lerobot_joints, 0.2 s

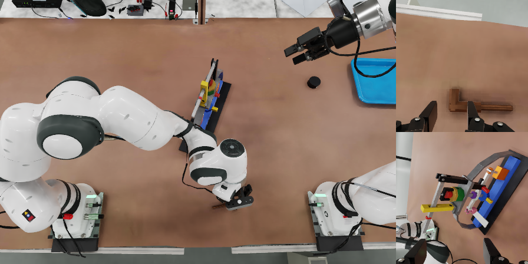R joints 31 -29 -16 -135 44 113 -10, 384 -254 452, -5 75 -66, 18 -64 -74, 70. L joints -46 40 -42 -114 8 149 84, -9 -110 69, -35 -13 -93, -20 98 -6, 40. Camera -88 36 1046, 36 0 -93, -1 -100 0
{"right_j1.pos": 31.3, "right_j2.pos": -28.6, "right_j3.pos": -15.9, "right_j4.pos": -134.9, "right_j5.pos": 43.9, "right_j6.pos": 113.1, "right_j7.pos": -10.4, "right_grip.pos": 79, "left_j1.pos": -45.6, "left_j2.pos": 40.4, "left_j3.pos": -41.7, "left_j4.pos": -113.9, "left_j5.pos": 7.8, "left_j6.pos": 149.5, "left_j7.pos": 84.0, "left_grip.pos": 45}

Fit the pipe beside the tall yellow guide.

{"right_j1.pos": 31.3, "right_j2.pos": -28.5, "right_j3.pos": -15.9, "right_j4.pos": -134.9, "right_j5.pos": 43.9, "right_j6.pos": 113.1, "right_j7.pos": -10.4, "right_grip.pos": 79, "left_j1.pos": -50.2, "left_j2.pos": 42.7, "left_j3.pos": -38.5, "left_j4.pos": -110.8, "left_j5.pos": 10.0, "left_j6.pos": 148.6, "left_j7.pos": 80.9, "left_grip.pos": 45}
